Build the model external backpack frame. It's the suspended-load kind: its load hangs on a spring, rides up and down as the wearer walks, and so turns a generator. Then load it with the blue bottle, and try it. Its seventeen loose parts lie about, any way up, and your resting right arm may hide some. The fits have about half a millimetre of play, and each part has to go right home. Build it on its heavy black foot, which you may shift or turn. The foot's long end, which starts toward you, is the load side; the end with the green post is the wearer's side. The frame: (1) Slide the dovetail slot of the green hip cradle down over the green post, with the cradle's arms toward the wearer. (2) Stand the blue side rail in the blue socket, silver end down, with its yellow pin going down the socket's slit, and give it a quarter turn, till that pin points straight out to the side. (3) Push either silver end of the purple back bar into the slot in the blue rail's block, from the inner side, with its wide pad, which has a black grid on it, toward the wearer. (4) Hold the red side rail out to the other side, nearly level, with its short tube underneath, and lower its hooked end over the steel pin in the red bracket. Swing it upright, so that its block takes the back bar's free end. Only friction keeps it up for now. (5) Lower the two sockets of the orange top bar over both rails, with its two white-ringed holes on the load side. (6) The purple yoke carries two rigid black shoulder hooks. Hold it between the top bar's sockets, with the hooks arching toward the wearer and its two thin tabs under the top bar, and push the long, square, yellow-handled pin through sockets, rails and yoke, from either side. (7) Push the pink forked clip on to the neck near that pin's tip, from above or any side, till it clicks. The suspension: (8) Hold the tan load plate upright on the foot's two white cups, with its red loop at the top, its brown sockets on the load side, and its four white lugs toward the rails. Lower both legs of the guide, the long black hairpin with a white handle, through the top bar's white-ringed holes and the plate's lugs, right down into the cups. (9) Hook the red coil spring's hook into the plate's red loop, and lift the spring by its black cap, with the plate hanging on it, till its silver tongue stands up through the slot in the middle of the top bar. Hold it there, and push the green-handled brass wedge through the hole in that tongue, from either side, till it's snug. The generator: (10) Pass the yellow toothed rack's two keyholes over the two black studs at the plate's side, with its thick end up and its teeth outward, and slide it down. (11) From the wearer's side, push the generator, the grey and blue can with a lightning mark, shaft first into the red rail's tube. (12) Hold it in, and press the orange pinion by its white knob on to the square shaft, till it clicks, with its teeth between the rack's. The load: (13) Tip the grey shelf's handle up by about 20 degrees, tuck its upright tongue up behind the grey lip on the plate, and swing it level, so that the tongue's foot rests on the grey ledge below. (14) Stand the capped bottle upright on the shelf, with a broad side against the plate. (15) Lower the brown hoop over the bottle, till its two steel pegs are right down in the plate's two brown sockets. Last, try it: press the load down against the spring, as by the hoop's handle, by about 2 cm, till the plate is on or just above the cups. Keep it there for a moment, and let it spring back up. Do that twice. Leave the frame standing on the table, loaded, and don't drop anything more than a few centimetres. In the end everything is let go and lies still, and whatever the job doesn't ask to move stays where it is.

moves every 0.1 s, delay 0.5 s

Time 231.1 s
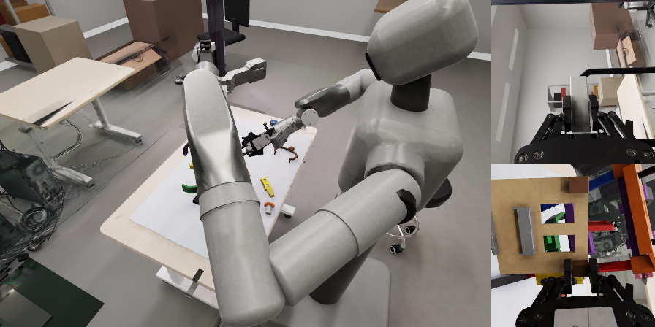C544 R494660427412540475454419536018e614624492 L476567423492501600501600499018e504594286

R496525496510507509490e494530476
R498517496506504505490e499520484
R499516498505504504490
R497511501507505507490
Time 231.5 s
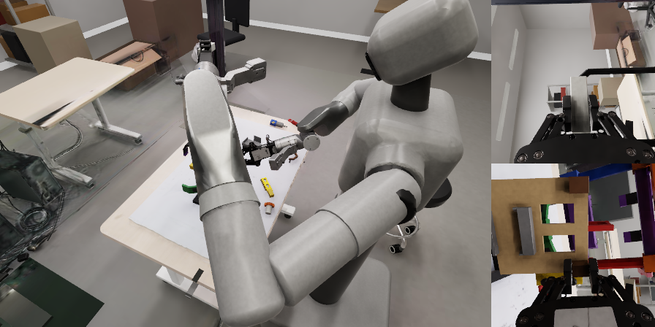C544 R492668426404528491471408525018e610634487 L476567423492501600501600499018e504594286

R498516498506504505490
R499510498503502503490
R499508499503502503490
R499507499504503503490
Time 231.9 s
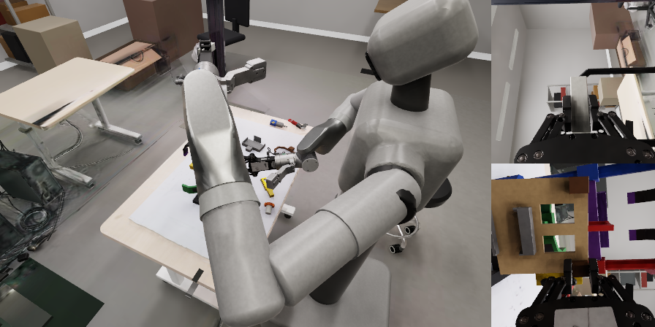C544 R490675425401517502484403515018e608643479 L476567423492501600501600499018e504594286

R499508499504503503490
R498507499503502503490
R499508500503502503490
R499507500504502503490
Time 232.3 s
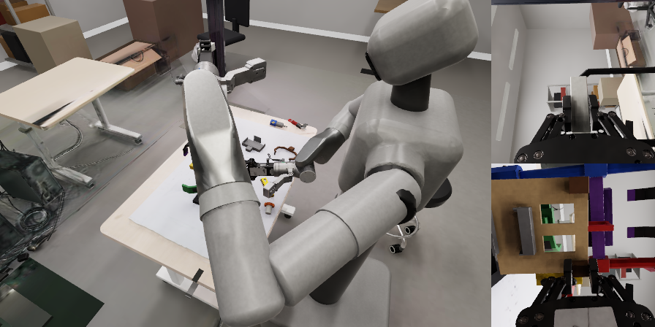C544 R489679425401509508492401509018e606648474 L476567423492501600501600499018e504594286

R499505500502502502490
R499503499e504505493
Re505503496
hold
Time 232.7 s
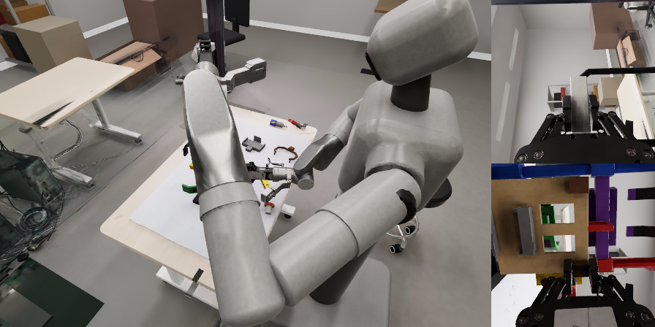C544 R489682425401503512497400504018e605651470 L476567423492501600501600499018e504594286

hold
hold
hold
R498500501
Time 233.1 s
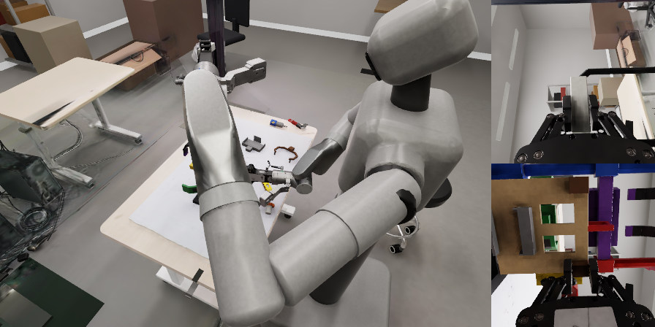C544 R488683425401500514500400501018e605653467 L476567423492501600501600499018e504594286

R496500503
R497500503
R498499502
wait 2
R497499501
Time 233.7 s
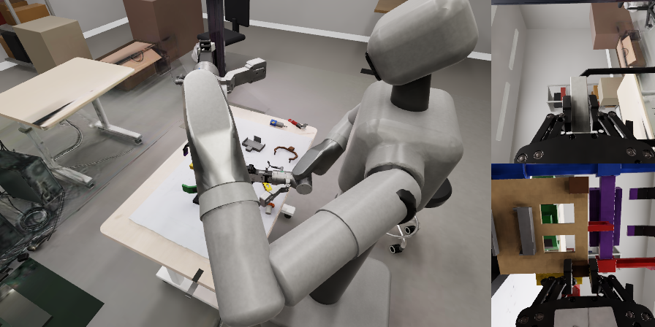C544 R488684425401501514499400501018e606654467 L476567423492501600501600499018e504594286

R494499502501500500490
R494500502
R494500502
R494500502501499499490
R494499503
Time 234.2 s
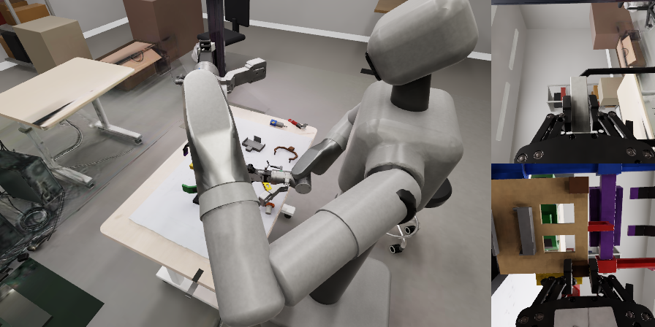C544 R487684426401501514499400501018e605653467 L476567423492501600501600499018e504594286

R497498502
hold
hold
hold
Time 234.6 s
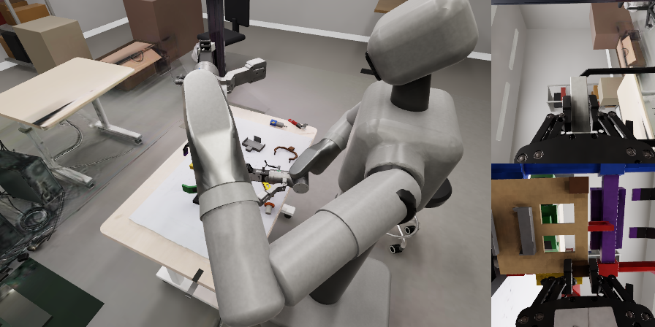C544 R485684426401501514499400500018e604653467 L476567423492501600501600499018e504594286

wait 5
L500511500
L500522500
L501531500
L502531500
L502530500
L502530501
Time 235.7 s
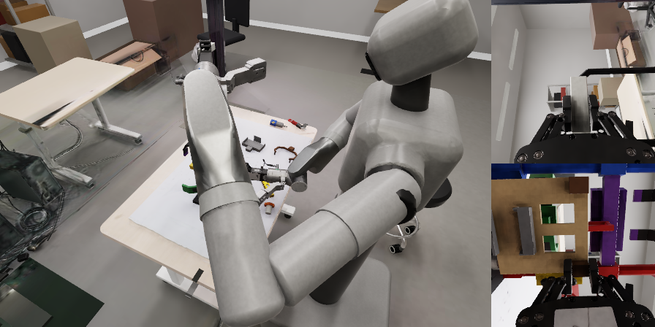C544 R484683427401501513498400500018e603653468 L476567423492501600500600499018e505594286

L502531501
L502531500
L502528500
L502524501e502511499
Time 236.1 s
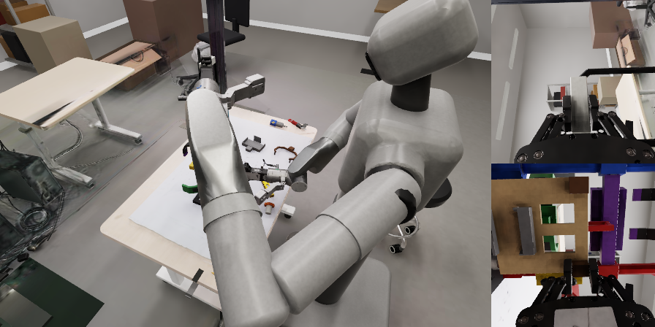C544 R484683427401501513498400500018e603653468 L476577423491501600500600499018e506597284

L502519501e502511500
L502510501
L503507501
L503508501
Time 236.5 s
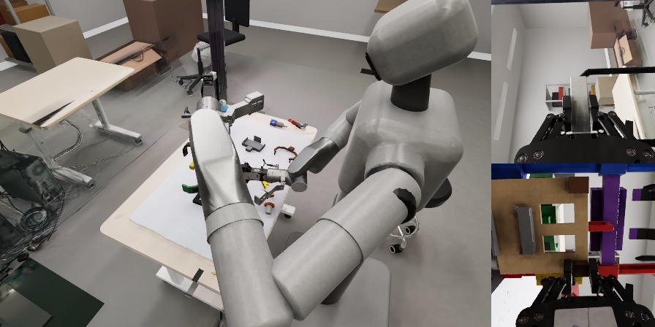C544 R484683427401501513498400500018e603653468 L476588423491501600500600499018e507600282

L503510501
L502509501
L502508501
L502509501
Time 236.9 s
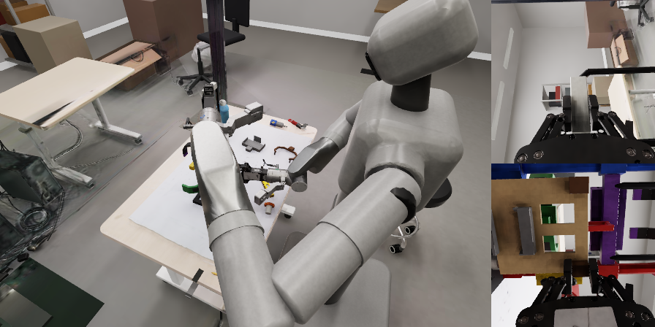C544 R484683427401501513498400500018e603653468 L475594422491502600500600498018e508603282

L501509501
L501506501
L501503501
hold
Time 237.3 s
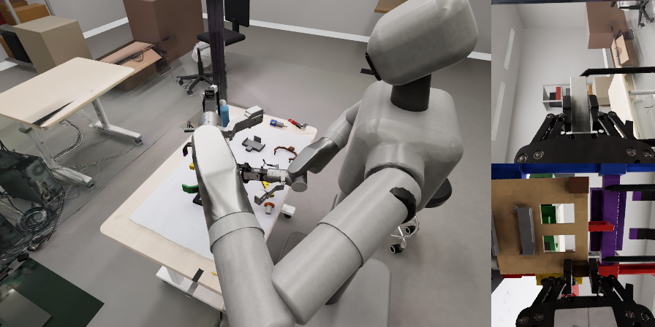C544 R484683427401501513498400500018e603653468 L476597423491501600500600499018e508604282

hold
hold
hold
hold
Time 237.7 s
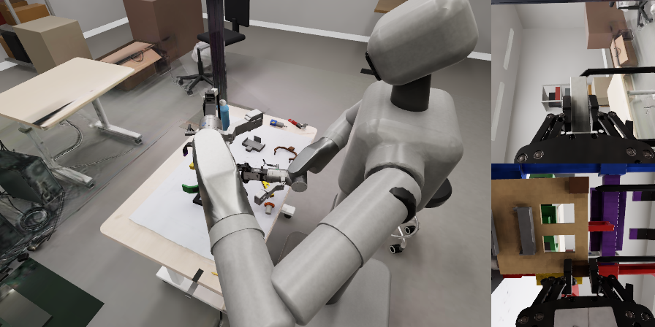C544 R484683427401501513498400500018e603653468 L476599423491501600500600499018e508604282

hold
L501500499
L502500498501500501490
L502500499
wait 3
L500502499
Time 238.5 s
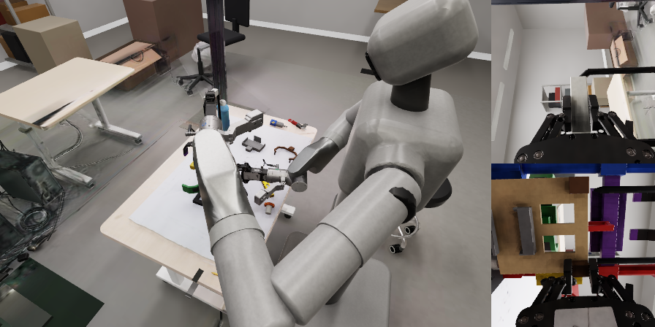C544 R484683427401501513498400500018e603653468 L476600423492501600500600499018e508605282

L500505499
L500508500
L500509500
L500508500
L500507500
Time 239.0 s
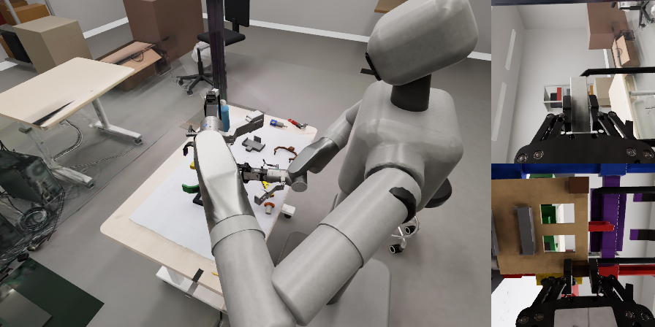C544 R484683427401501513498400500018e603653468 L476600423492500600500600500018e509605282

L499505500
L499506499
L499507500
L500505500
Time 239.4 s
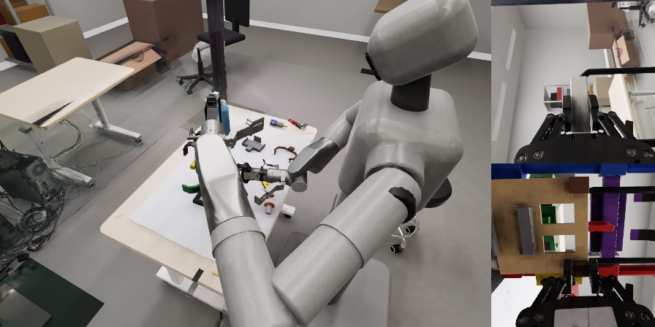C544 R484683427401501513498400500018e603653468 L477602423492500600499600500018e509605281

L500502500
hold
hold
L500510500
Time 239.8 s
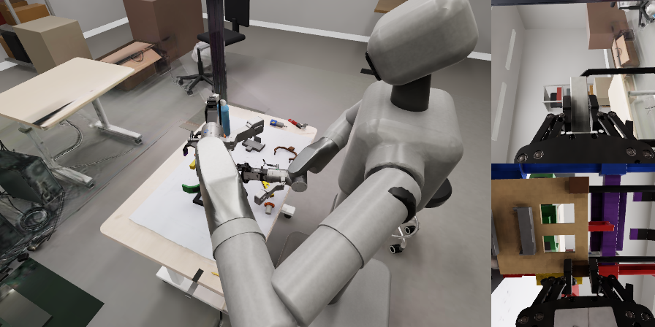C544 R484683427401502513498400499018e603653468 L477604422492500600499600500018e509606281

L500519500
L500526500
L500525500
L499525500
L500525500
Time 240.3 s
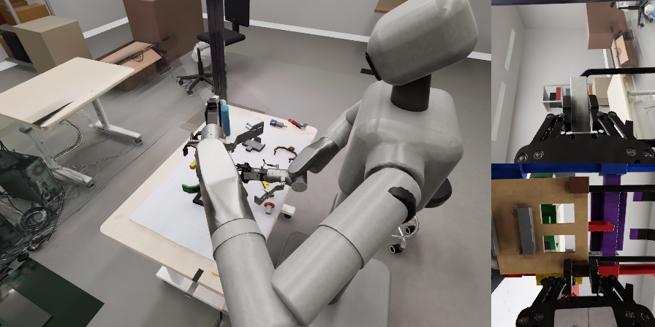C544 R484683427401502513498400499018e603653468 L477606422492500600499600500018e509606281

L500516500
L500511500
L500510500
L500512500
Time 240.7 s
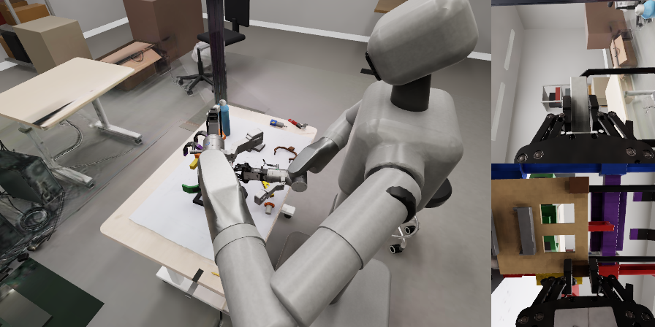C544 R484683427401502513498400500018e603653468 L477615422492500600499600500018e509609282

L500510500
L500509500
L500509500
L500506500
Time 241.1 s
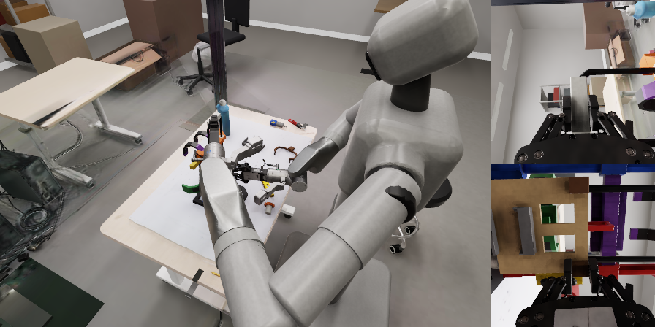C544 R484683427401502513498400500018e603653468 L477621422492500600499600500018e510610282

L500505500
L500508501
L500508501
L501509500
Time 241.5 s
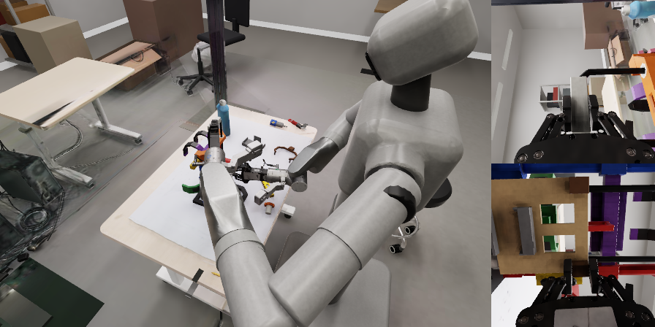C544 R484683427401502513498400500018e603653468 L477624422491500600499600500018e510611282

L501511500
L501511500
L502509500
L501504501
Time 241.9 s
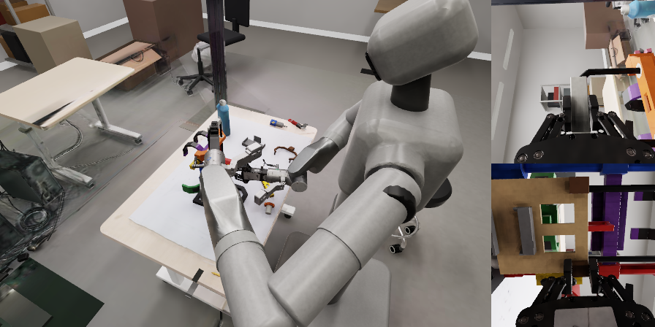C544 R484684427401502514498400500018e603653468 L476626422491499600499600500018e510612283

L501502501
L501502501
L501502500
L501502500
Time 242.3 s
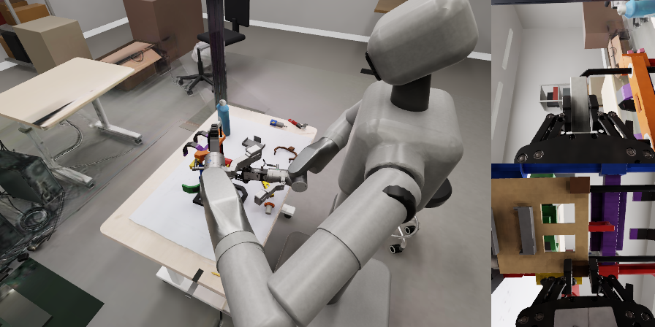C544 R484683427401501513499400499018e603653468 L476628422491500600499600500018e510613283

hold
hold
hold
hold
hold
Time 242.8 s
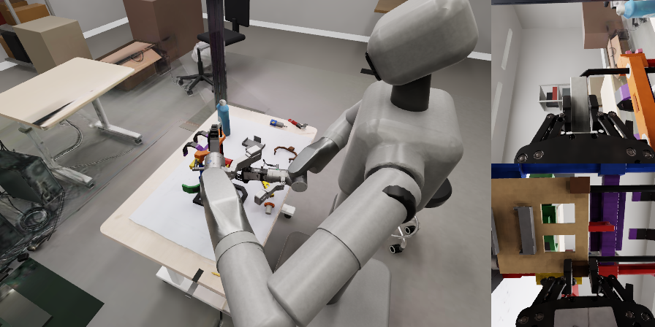C544 R484683427401501513499400499018e603653468 L476628422491500600499600500018e510613283

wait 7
R500502500
R500504500
R500503500
R500502500
hold
hold
R500501500499500500514
R500501500499500500512
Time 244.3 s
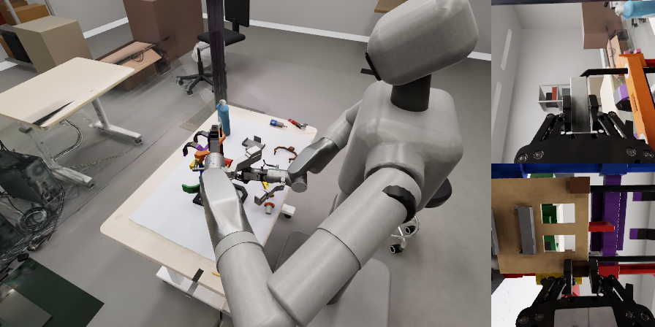C544 R484684427401501513499400499018e603653468 L476629422491500600499600500018e510613283

R500501500500501500510
R501502501 L499498500
R501502501 L499498500
R501503502 L499498500
R501503502 L499498500
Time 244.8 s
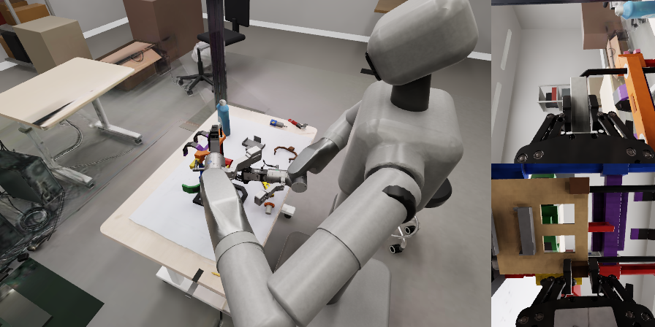C544 R484684427401501513499400500023e603653467 L477629422492501600500600499018e510613283

R501502501 L499498500
L499498500
L499498500
L499498500
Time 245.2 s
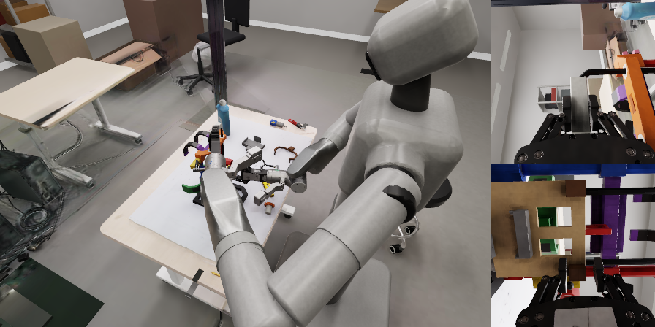C544 R483684427401501514499400500028e603653467 L477629422492501600500600499018e510613283

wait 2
L499502500
L499505500
L499506500
L500507499
L500508499
L500507500
L500506500
L500504500
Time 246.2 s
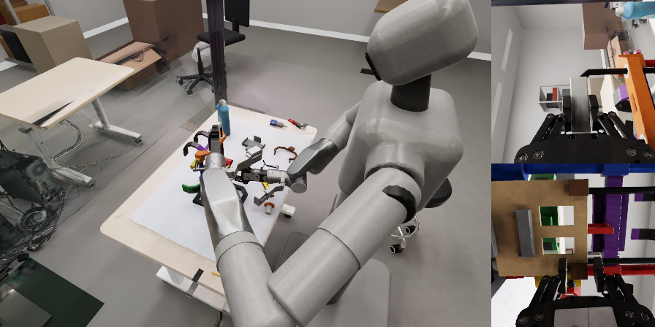C544 R484684427401501514499400500028e603653467 L477629422492500600499600500018e510613283

L500504500
L500504500
L500504500
L500502499
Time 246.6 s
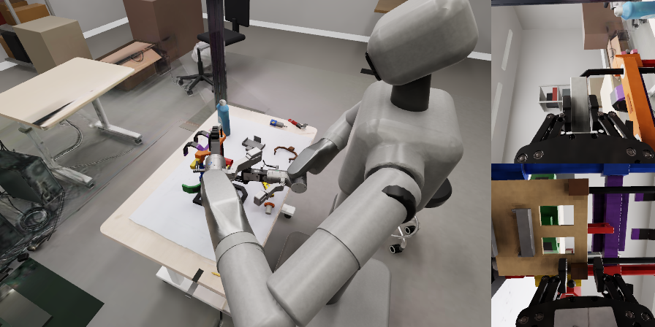C544 R484684427401501514499400500028e603653467 L477630422492500600499600500018e510613283

hold
hold
hold
hold
hold
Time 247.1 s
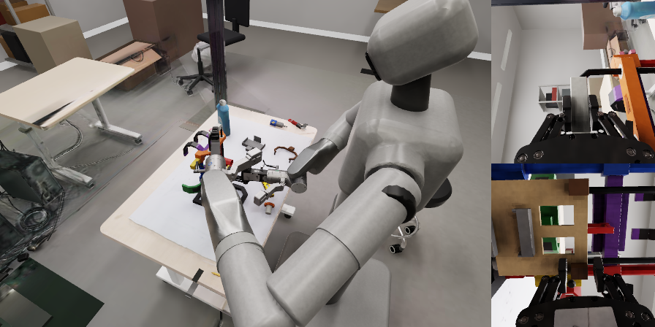C544 R484684427401501514499400500028e603653467 L477631422492500600499600500018e510614283

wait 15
L500500500500500500514
L500500500500500500512
L500500500500500500510
hold
hold
hold
hold
hold
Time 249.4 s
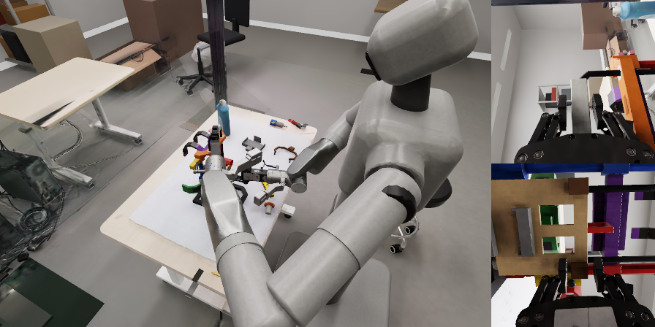C544 R484684427401501514499400500028e603653467 L477631422492500600500600500028e510613283

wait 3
R515499498 L501500489
R529499496 L501500478
R535502503501497496500 L501500474
R532504513502496493500 L501500476
R524502517502497494500 L501500482
R519501519502496492505 L501501491
R519502525503495489505 L501500498
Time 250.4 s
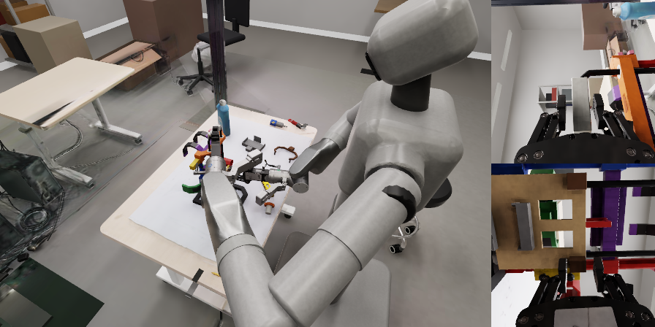C544 R487684427401501515499400499028e605652468 L477631419492500600500600500028e511613281

R519500531504496489500e523467525
R518500530503496490500e524467521
R519501531503495490500
R519502531503495489500
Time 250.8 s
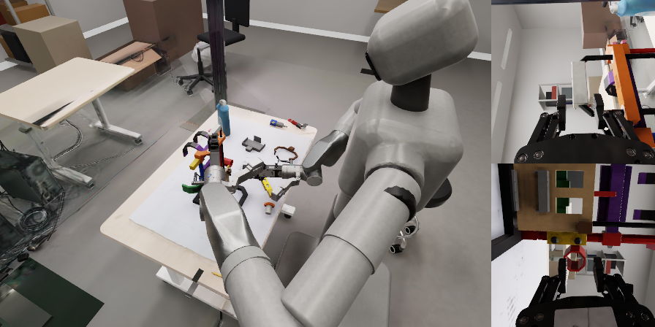C544 R499686432401510510490401497029e614646477 L477631411492500600500600500028e515609276

R519501532504496489500
R519501531504496489500
R518501531503496489500
R518501531503496490506
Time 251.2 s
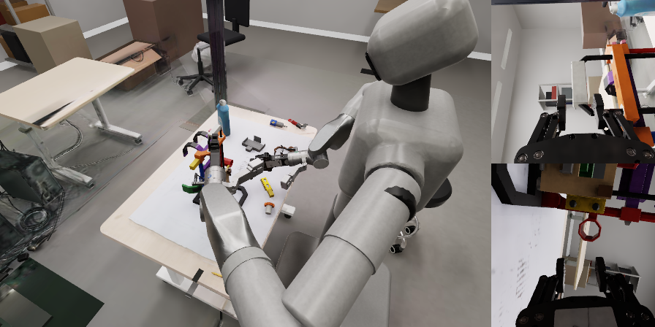C544 R507688443403525504475404491032e622633486 L477631411492500600500600500028e515609275

R518500532504495490506
R518501532504495489500
R517500533504496490500
R518501533504496490500
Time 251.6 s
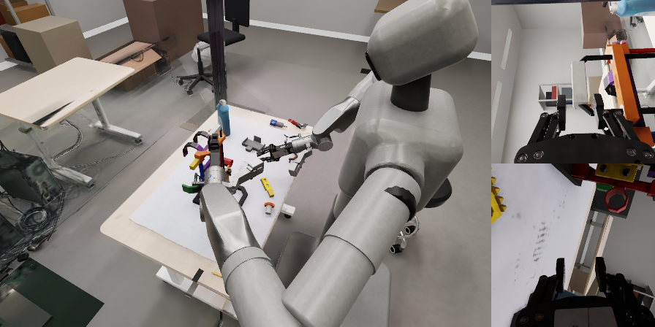C544 R515690456409541499459410485032e630618492 L477631411492500600500600500028e515609275

R518502533504496489500
R517502534504497489506
R517501534504496490506
R518501533504496490500
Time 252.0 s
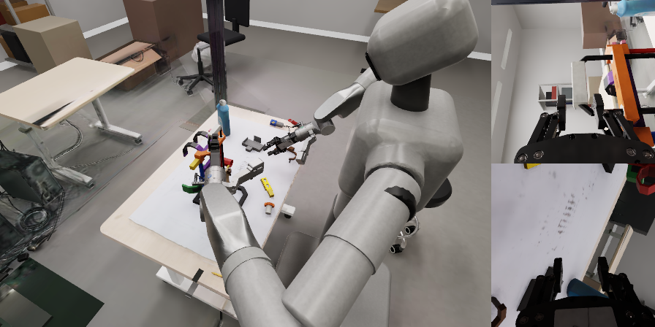C544 R523691467417555494447418478038e636606493 L477631411492500600500600500028e515609275

R518502534504496489500
R518502534504496489500
R517501534504496490500
R517501533504496490500
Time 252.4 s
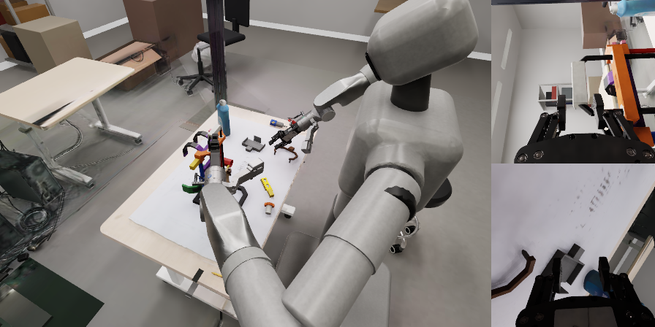C544 R531693480427568492436429471041e641598493 L477631411492500600500600500028e515609275

R517502534504496490500
R517502533504496490500
R517502532504496489500
R516502531504495489500
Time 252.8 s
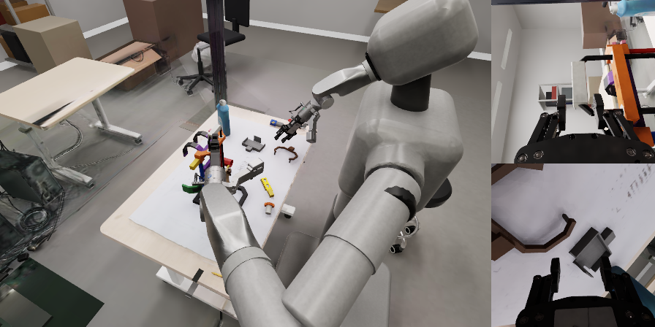C544 R539695492440580491428442463043e642595492 L477631411492500600500600500028e515609275

R515502531503496490500
R515502531503496490500
R516503531504495490500
R515503530504496490500
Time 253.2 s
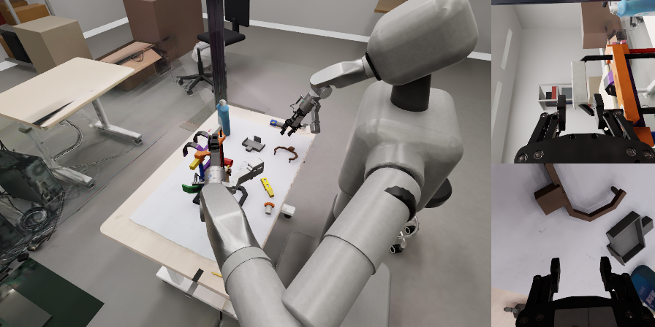C544 R548696505455589492422456455043e642595492 L477631411492500600500600500028e515609275

R516503530503496490500
R515502530503495490500
R514502529503496490500
R506501518502498494500e491513501
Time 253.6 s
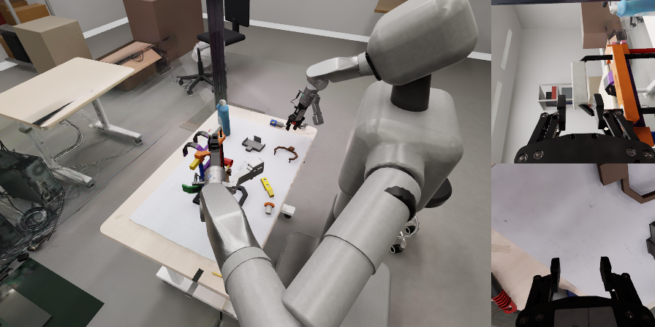C544 R556698518470595494420471448043e639598493 L477631411492500600500600500028e515609275

R505501514502498496500e493511501
R508503512501498495500
R508503512501498495500
R504501511501498496500
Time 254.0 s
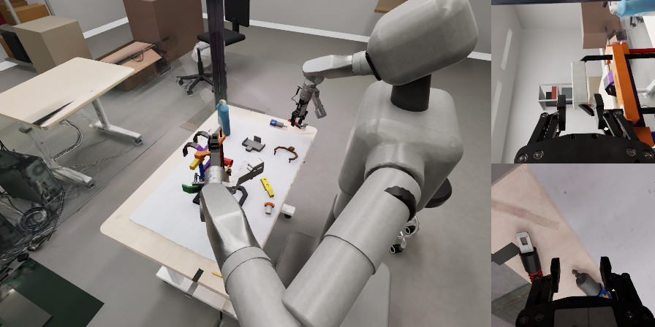C544 R564699530486599497420487442043e635602495 L477631411492500600500600500028e515609275

R502501508500499497500
R501500507501499498500
R501500506
R501500505500499498500
